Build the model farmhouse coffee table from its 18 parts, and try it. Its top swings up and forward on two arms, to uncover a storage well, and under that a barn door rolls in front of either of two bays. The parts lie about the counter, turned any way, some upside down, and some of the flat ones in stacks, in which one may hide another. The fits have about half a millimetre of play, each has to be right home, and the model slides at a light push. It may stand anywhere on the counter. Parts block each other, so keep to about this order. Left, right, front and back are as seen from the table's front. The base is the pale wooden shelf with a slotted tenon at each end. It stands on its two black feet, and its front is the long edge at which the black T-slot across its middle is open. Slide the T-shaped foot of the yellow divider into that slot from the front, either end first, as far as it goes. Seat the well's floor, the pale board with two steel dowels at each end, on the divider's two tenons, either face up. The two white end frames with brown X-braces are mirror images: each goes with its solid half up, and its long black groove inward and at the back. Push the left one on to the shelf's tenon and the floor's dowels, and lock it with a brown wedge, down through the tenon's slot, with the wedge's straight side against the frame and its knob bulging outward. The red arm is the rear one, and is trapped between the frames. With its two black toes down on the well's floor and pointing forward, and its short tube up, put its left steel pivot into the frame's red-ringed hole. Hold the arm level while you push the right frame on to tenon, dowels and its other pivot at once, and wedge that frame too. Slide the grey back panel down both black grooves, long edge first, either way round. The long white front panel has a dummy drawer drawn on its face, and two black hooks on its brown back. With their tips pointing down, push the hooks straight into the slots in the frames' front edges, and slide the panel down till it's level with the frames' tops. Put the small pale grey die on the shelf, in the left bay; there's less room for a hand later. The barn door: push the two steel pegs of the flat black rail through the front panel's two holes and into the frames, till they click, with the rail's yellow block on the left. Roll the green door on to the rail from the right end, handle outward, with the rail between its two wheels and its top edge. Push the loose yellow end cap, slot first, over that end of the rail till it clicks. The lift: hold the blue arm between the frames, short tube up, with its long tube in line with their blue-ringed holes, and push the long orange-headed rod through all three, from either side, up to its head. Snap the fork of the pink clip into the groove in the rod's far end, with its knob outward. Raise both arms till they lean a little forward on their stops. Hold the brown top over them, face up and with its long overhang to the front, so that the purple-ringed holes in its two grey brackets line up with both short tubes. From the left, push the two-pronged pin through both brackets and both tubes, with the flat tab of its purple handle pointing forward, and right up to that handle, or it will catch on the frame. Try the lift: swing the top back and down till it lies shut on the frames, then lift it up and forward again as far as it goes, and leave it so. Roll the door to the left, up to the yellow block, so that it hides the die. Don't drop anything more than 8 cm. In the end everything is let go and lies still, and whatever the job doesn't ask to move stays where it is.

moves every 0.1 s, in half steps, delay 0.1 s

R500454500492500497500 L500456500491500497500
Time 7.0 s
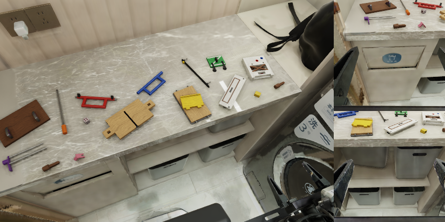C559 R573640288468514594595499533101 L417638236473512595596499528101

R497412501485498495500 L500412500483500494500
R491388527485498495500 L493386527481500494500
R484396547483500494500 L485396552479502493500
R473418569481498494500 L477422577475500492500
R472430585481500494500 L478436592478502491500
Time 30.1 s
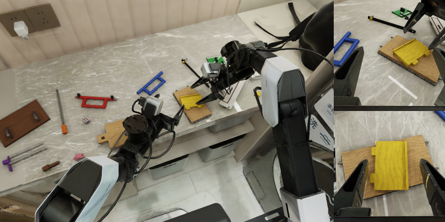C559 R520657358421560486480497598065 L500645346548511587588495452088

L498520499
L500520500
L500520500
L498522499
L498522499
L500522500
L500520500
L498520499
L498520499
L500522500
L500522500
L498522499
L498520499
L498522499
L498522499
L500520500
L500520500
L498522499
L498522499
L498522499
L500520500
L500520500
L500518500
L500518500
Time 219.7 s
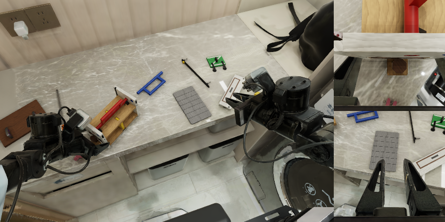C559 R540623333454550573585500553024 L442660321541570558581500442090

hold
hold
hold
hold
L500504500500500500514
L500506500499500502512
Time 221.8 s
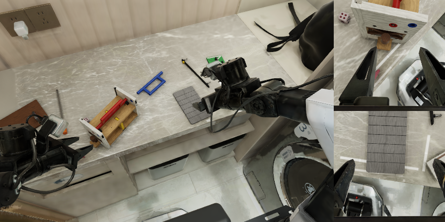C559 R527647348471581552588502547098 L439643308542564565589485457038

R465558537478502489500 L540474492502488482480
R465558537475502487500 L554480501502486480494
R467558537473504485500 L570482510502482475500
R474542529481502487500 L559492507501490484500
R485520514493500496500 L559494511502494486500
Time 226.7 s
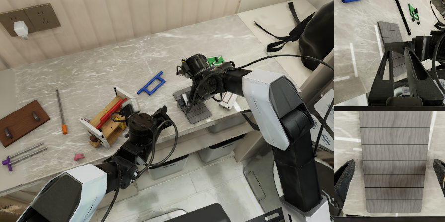C559 R518667358482592535590501544098 L494644338531534589571429503018

R503512503
R506508502
R506504500
R506504500
R504502499501502498460
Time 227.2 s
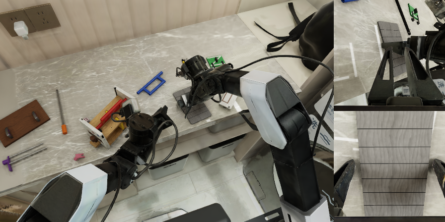C559 R518668358482592534590501544098 L494644338531534589570429503018

R504502501501502498460
R502502501500500500460
R504502501500500500460
R502502501500500500460
R502502501500500500460
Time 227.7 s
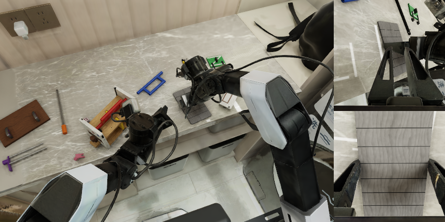C559 R518668358483592535590501544084 L494644338531534589570429503018

R502492501
R502482501
R500468500
R496454499
R498446499
R498446499
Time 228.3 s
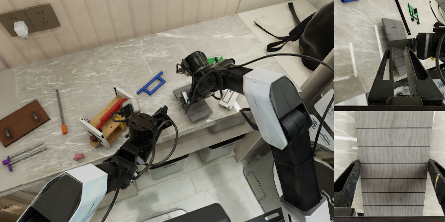C559 R518662358483592534590500544084 L494644338531534589570429503018

R500466500
R500486500
hold
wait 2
R492498499495506515490
R479494499494510530490
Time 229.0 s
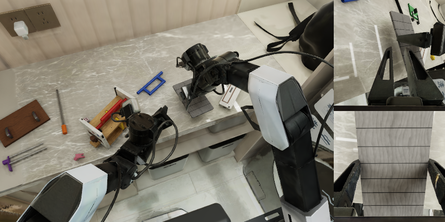C559 R517657358480592534590505543084 L494644338531534589570429503018

R477492501495512534490
R480492502495512534490
R479492501494512536490
R480494502493512534490
R481494500493512534490
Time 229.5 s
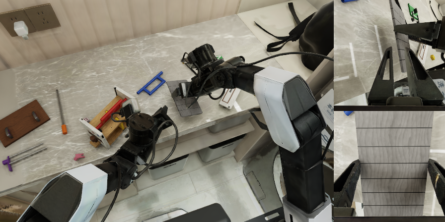C559 R509655357455583532588536532084 L494644338531534589570429503018

R479494501495512534490
R481494500496512532490
R484494499495510528490
R489496501498508520490
R491496501499506516490
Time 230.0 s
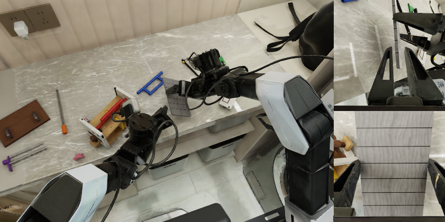C559 R504654357438571533578559521084 L494644338531534589570429503018

R490496499499504516490
R487494500499504516490
R487494500497504516490
R490496499498504512490
R496498499500502506490
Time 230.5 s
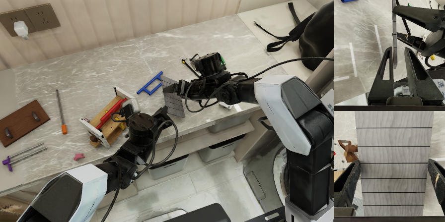C559 R501653357430563535570569516084 L494644338531534589570429503018

hold
hold
R499496502
R499496502
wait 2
L502506507
L501514515498500499500
L506518527
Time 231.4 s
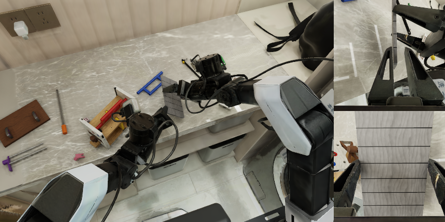C559 R501654357430562535570570517084 L495645338532534588570429503018

L509518537
L503512528
L500512525
L502510526
L502508526
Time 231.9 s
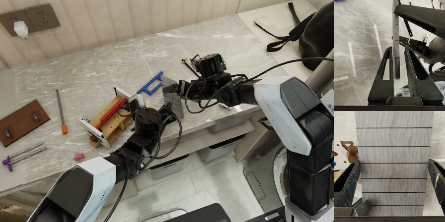C559 R501653357430562535570570517084 L498648345532535588570429503018

L499510521
L498506514
L496502511
L498504514
L499506516
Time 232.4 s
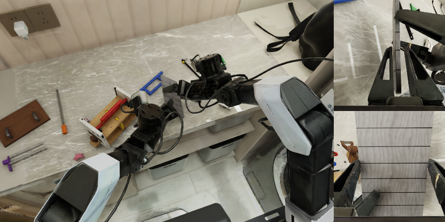C559 R501653357430562535570570517084 L499649348532535588570429503018

L498508518
L498506514
L495502509
L494500504
L493498502500498500483
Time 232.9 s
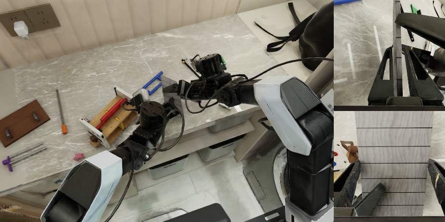C559 R501653357430562535570570517084 L499650350532535588570429503018

L493500502500498500483
L495500503
L495498503
L495498503
L495500503
L495498503
L495500503
L495498503
L495498503
L495498503
L495498503
L496498501
L496500501
L497500501
L497500503
L497500501
hold
R501502498500500500514 L496500501
R501502498500500500511
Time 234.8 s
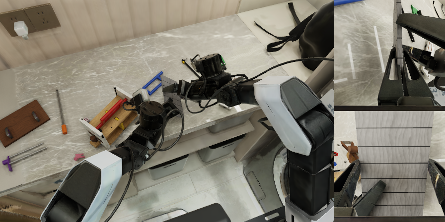C559 R501653357430562535570570517085 L499650350532535588570429503005

R501500498500500500509
hold
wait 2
R515490494 L487472496501508509496
R531478489 L473448493503516518496
R531474489 L465438497505512516496
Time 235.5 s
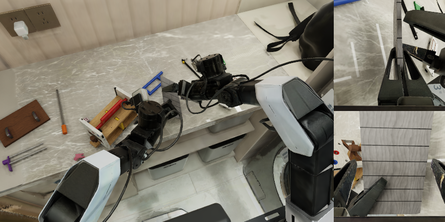C559 R503651355429562535569570517094 L497650349534539586575434500005

R524478491505498504500 L458428499506510513496
R514484490510494509500 L458436493504514514496
R511484491513494513500 L450432492505514516496
R510490495508498507500 L465448497505508510496
R495492496508496509500 L464452494504506508496
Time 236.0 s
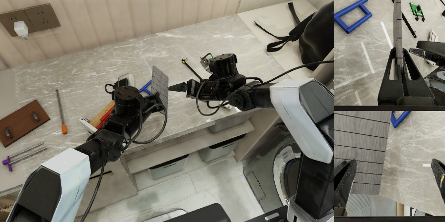C559 R506646353424554536564573524094 L487635348538540584582444490005

R478490495512494515500 L457452490502512513496
R473492491513492517500 L442448489503514518496
R482498490507494511500 L458450499506506508496
R475500494508494509500 L460452495506506508496
R459496497513492513500 L454456487504512514496
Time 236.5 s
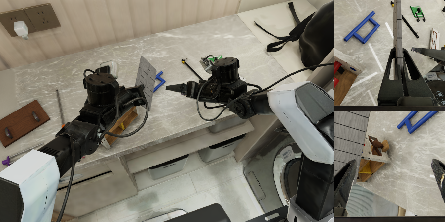C559 R502642353417541538554576535094 L478626345542543580586454480005

R447494493514490515500 L439452488501512515496
R466502493508494509500 L455456496504506508496
R463500496507494511500 L458458494506508508496
R449494502512494515500 L449464488503514516496
R435496500516492516500 L432460488503512518496
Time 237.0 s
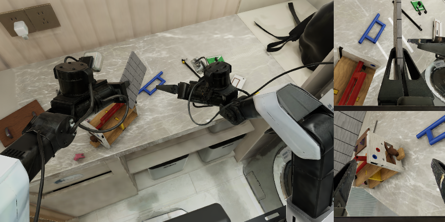C559 R491640353411526537542578547094 L466620342545549575589464470005

R456500498510494509500 L453462495505506510496
R454498500509494511500 L454468493504508512496
R437492500513492517500 L446478486504518520496
R431494498516490516500 L435480491503514518496
R430502496516490516500 L437490494504512518496
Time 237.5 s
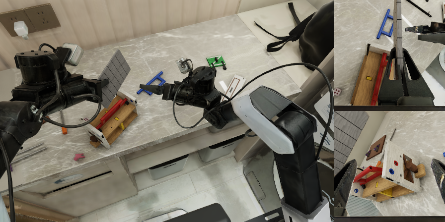C559 R477638352406511533529576558094 L453612340546553572589478459005

R431494498519488519500 L446502491505518523496
R440496497515490518500 L456510492501514517496
R453500497512492515500 L469524498499512515496
R461496498512492515500 L480532498503514516496
R465496497513492513500 L484536497500512513496
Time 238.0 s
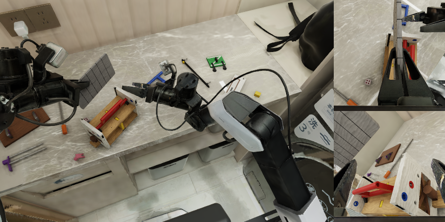C559 R465635352404493526514570570094 L444615338547558567584495446005

R471500499511494510500 L487530496499508510496
R482502498506496506500 L492518497500506506496
R492502497 L498516499
R496500499 L500514500
L498516499501502503496
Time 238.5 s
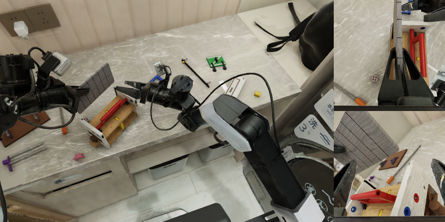C559 R461635353404487523509567574094 L442622338546561565582498442005

R496502499 L499512497
R497504497 L499510497
R497506497 L499510497
R497506497 L499506497
R497504497
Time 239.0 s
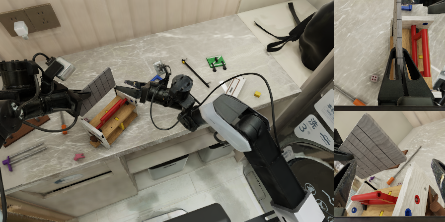C559 R461635353404486523508567574094 L442626338546561564581499442005

R499504497
R499504497 L498496499
R498504499 L498496499
R498504499
R498504499
R499504497
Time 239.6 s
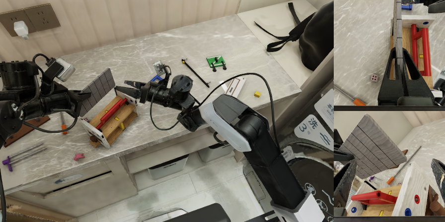C559 R461635353404486523508567574094 L442625338546561565581500442005

R499504497
hold
L501502498499502502496
L499504497
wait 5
L502506501499500497496
L502512501499498497496
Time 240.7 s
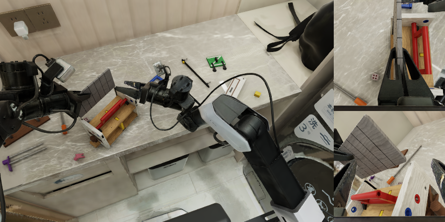C559 R461635352404486523508567574094 L442625337547561564581500441005

L500516500
L501516498
L500512500
L500512500
L501520498
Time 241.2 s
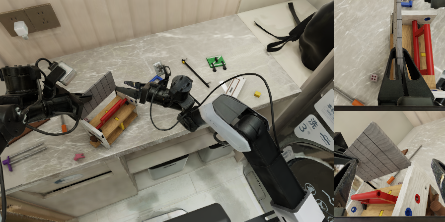C559 R461635352404486523508567574094 L442629338547560565581500441005

L501528498
L500538500
L501548498
L501552498
L501544498
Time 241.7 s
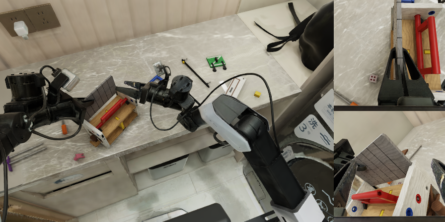C559 R461635352404486523508567574094 L442636338547560565581501441005

L501540498
L499540497
L499528497
L501526498
L500524500
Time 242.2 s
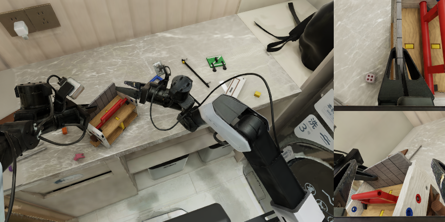C559 R461635352404486523508567574094 L442643338546560565581501441005

L500526500
L501520498
L501516498
L501516498
L501516498
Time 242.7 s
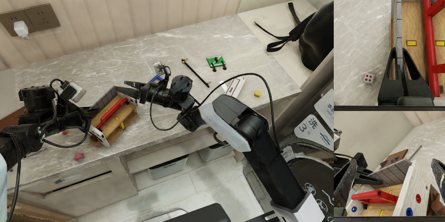C559 R461635352404486523508567574094 L442646338546560565581501442005

L501520498
L500522500
L500516500
L499510497
L499510497
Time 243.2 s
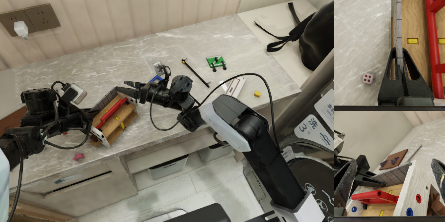C559 R461635352404486523508567574094 L442648338547560565581501442005

L501510498
L501510498
L500510500
L501510498
L501510498
L501510498
L501510498
L501510498
L501510498
L501510498
L501508498
L500508500
L503512499496500501496
L504516499
L502520501493500502496
L500522500493500502496
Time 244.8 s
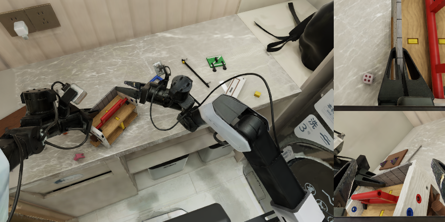C559 R461635352404486523508567574094 L442648338547560565581500442005

L500522500493500502496
L501520498
L501520498
L501520498
L501520498
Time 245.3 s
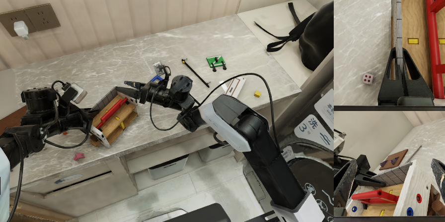C559 R461635352404486523508567574094 L442648338547560565581500441005

L501520498
L501520498
L501520498
L501520498
L501520498
L501520498
L501520498
L501520498
L501524498495500503496
L501530496493500502496
L501532496493500502496
L501536496492500504496
L501534496492500504496
L501534496492500504496
L501534496493500502496
L501534496493500502496
L501534496491500503496
L499534496491500503496
L501534496491500501496
L499534496493500502496
L499534496493498502496
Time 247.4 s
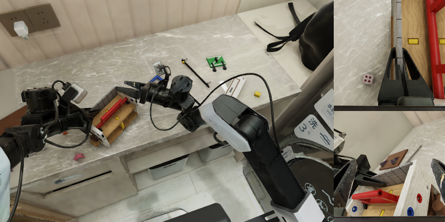C559 R461635352404486523508567574094 L442648338547560565581500441005

L501534496493498502496
L499534496491500503496
L499534496491500503496
L501534496491500503496
L500534494491500501496
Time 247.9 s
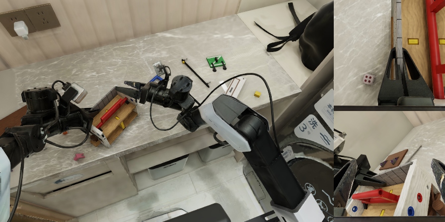C559 R461635352404486523508567574094 L442648338546560565581500442005

L500534494493500502496
L499522496493500502496
L501512496493500502496
L501504496493500502496
L501494496
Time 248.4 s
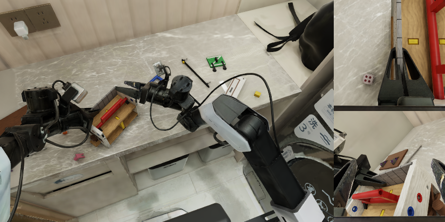C559 R461635352404486523508567574094 L442648338546561564581500442005

L501486496
L501478496
L501470498501500498496
L503468499
L503464499
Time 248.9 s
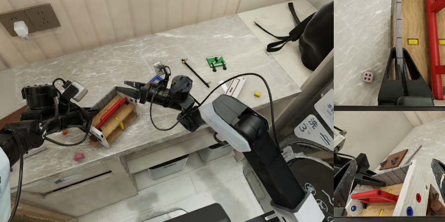C559 R461635352404486523508567574094 L442648338546564562581498442005

L504458499
L503450503507500498496
L503444505509500499496
L502438507511500499496
L504432508513500498496
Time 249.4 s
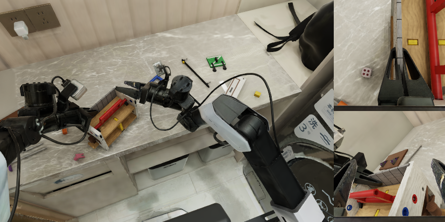C559 R461635352404486523508567574094 L441646337545567559582496442005

L506430508515502499496
L506432508513502498496
L505430510513502498496
L505428510515502499496
L503430509515500499496
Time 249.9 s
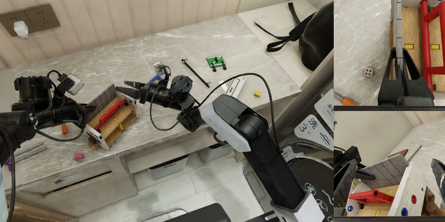C559 R461635352404486523508567574094 L441640337545566560581497442005

L506430508515500499496
L506428508516502497496
L507424511516502497496
L508424509516502497496
L506426508516502497496
